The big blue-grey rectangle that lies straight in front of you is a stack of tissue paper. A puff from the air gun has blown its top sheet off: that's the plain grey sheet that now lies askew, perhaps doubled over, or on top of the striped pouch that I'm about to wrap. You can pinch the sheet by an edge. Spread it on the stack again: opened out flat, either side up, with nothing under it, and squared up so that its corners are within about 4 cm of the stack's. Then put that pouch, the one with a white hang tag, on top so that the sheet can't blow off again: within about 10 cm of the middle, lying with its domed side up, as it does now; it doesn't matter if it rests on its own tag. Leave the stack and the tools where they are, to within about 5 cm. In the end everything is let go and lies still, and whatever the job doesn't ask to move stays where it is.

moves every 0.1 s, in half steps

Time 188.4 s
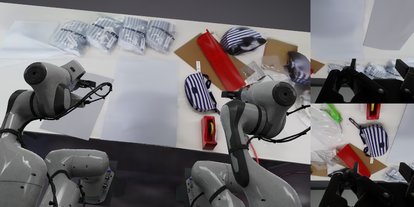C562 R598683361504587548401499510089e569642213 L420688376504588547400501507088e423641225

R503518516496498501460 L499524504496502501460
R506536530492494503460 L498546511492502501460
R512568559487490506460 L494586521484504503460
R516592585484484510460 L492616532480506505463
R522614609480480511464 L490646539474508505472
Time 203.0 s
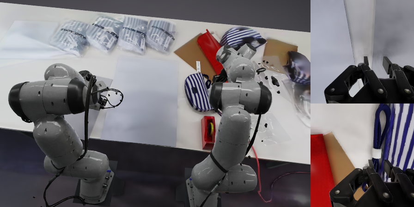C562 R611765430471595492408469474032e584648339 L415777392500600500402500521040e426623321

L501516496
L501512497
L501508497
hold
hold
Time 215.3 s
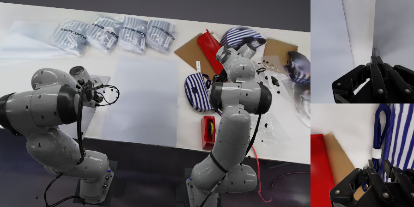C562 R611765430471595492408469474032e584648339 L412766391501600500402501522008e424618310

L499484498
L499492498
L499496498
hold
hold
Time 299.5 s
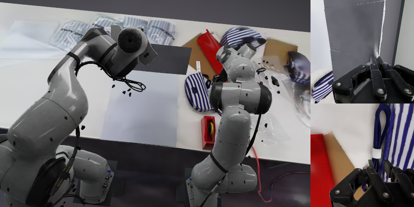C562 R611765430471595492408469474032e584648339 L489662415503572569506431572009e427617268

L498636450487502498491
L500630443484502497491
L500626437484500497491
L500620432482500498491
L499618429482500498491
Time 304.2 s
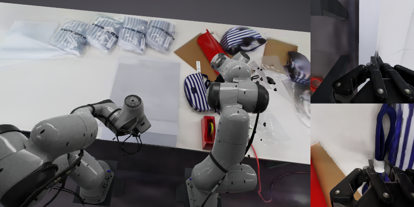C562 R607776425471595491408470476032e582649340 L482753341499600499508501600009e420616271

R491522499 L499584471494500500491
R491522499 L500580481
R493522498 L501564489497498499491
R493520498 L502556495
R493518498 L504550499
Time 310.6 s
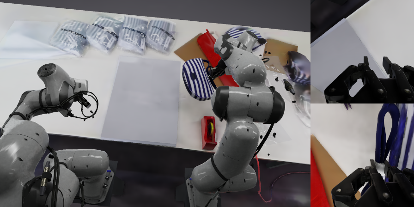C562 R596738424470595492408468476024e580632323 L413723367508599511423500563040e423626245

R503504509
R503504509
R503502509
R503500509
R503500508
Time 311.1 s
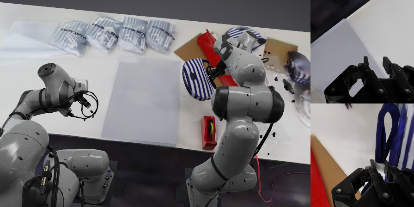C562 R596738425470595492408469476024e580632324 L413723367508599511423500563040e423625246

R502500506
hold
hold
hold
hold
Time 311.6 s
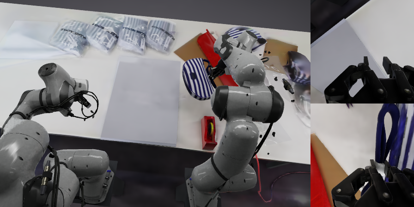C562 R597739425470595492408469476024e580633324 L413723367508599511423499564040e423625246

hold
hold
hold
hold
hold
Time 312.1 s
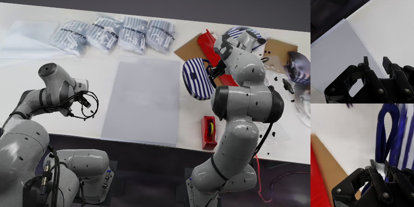C562 R597739425470595492408469476024e580633324 L413723367508599511423499564040e423625246

hold
hold
hold
hold
hold
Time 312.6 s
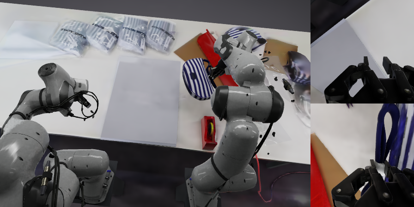C562 R597739425470595492408469476024e580633324 L413723367508599511423499563040e423625245

hold
hold
hold
hold
hold
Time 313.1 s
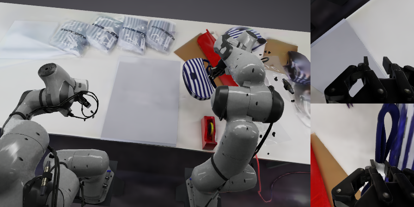C562 R597739425470595492408469476024e580633324 L413723367508599511423499563040e423625245

hold
hold
hold
hold
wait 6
R476500504
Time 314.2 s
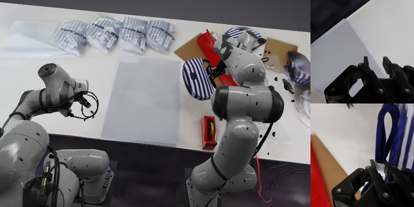C562 R597739425470595492408469476024e579633324 L413723367508599511423499563040e423626245

R454500507
R415500512
R384500519
R357502521
R342504520
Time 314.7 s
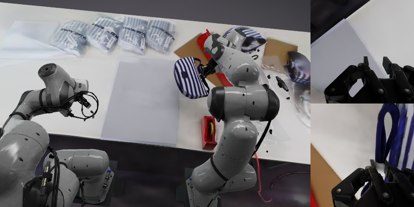C562 R580739429470595492409468474024e576633325 L413723367508599511423499563040e423626245

R338514513
R341524506
R348542495
R356558488499506498490
R363576477499506498490
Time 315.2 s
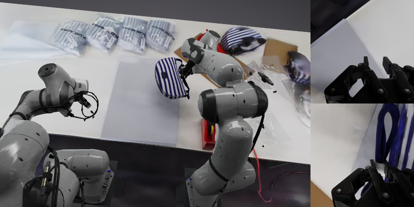C562 R550744430470595492409469473024e568634325 L413723367508599511423499563040e423626245

R369588471499506498490
R374594465499506498490
R376594464499506498490
R376594464
R374592465
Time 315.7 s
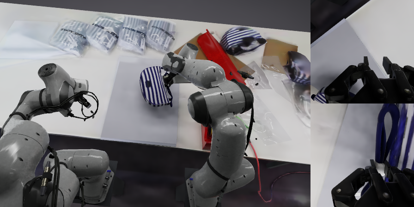C562 R525762423470595492409469474024e560638328 L413723367508599511423499563040e423626245

R388588470
R402582474
R438566485
R468552492
R488536502
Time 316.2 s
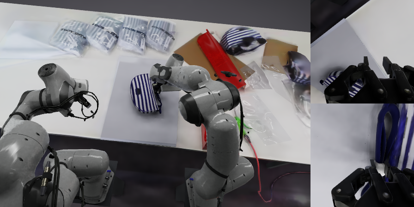C562 R511775419470595492409469474024e553643331 L414723367508599511423499563040e423626245

R496526506
R494516506
R494512506
R492506507
R492506507
R492506507
R492506507
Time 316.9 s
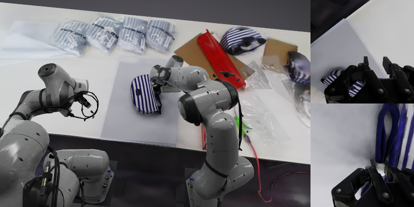C562 R511778419470595492408469475024e553645332 L414723367508599511423499563040e423626245

R493506504
R495504504
R496504501
hold
hold
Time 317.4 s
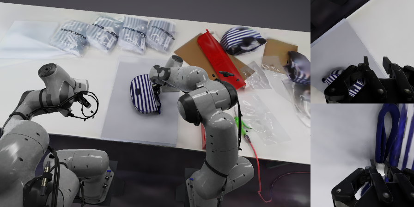C562 R510778419470595492408469476024e552645333 L414723367508599511423499563040e423626245

hold
hold
hold
R504500499500500500514
R504502501500500500511
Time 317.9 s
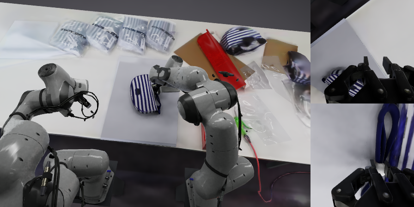C562 R510778420470595493408469476027e552645333 L414723367508599511423499563040e423626245

R504502501500500500511
R503502497
R506496498496498508500
R506490498493498517500
R510480499491498530500
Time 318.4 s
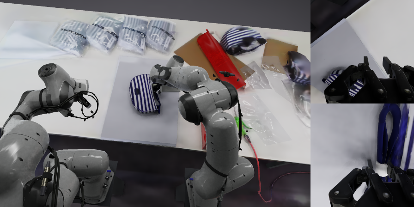C562 R510778420466594493409466478035e554645333 L414723367508599511423499563040e423626245

R512472498489496542500
R523444499490494537500
R530418500491492530500
R542390500495492516500
R553370495498492507500
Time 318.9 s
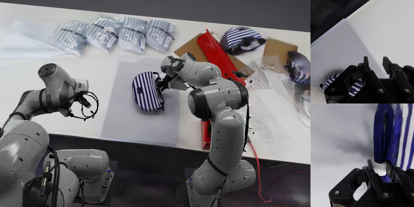C562 R515770423451587490416450481035e563644334 L414723367508599511423499563040e423626245

R578372488501492496500
R605386479501490485500
R614414469499492479500
R605438460497494478500
R589454457495494480500
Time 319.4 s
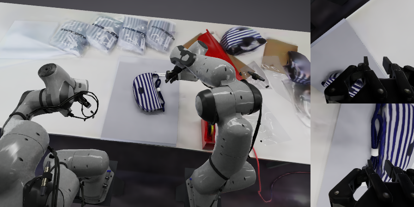C562 R529753427456589493413456478035e567636327 L414723367508599511423499563040e423626245

R574464456496494482500
R553474459495494487500
R547478459494496489500
R543480460495496491500
R544480462495496491500
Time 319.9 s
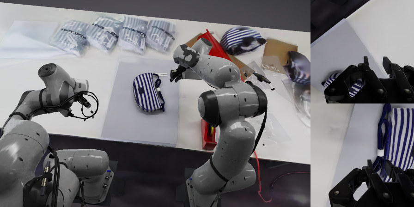C562 R537749426461592494411461477035e568633324 L414723367508599511423499563040e423626245

R542480462495494491500
R540480463495494491500
R538480462493494492500
R536480462493496492500
R536482462493496492500
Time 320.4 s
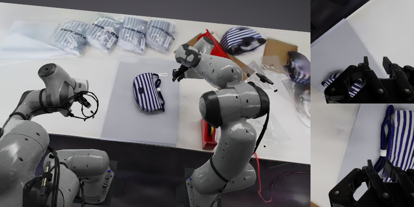C562 R541747426464593495410464477035e569632323 L414723367508599511423499563040e423626245

R530484464493496492500
R526488464494496494500
R521490463494496494500
R521492463494496494500
R521492463494496494500
R519490464494494496500
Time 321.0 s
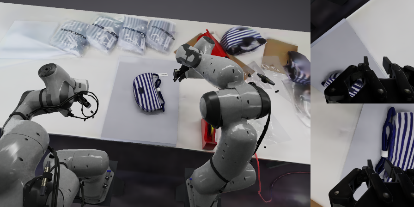C562 R542746425466594494409465477035e569631322 L414723367508599511423499563040e423626245

R517490469495496498500
R512492479
R507496489
R502500495
hold
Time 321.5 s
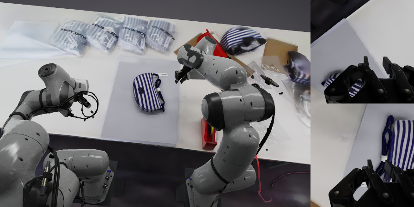C562 R545744421467594492409466476035e570629319 L414723367508599511423499563040e423626245

R497504503
R498502505
R498502505
R498502505
R498502505
R498502505
R498502505
R498502505
R498502505
R498502505
R498502507
R498502507
R500502506
R499502504
R499502504
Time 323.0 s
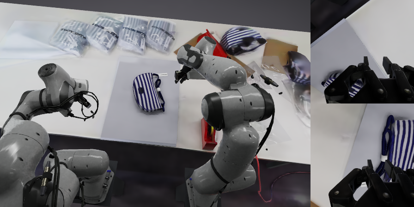C562 R545745421467594492409466476035e570629320 L414723367508599511423499563040e423626245

hold
hold
hold
hold
hold
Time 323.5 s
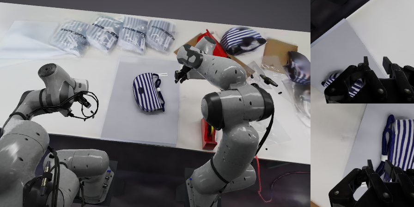C562 R544745422467594492409466476035e570630320 L414723367508599511423499563040e423626245

done
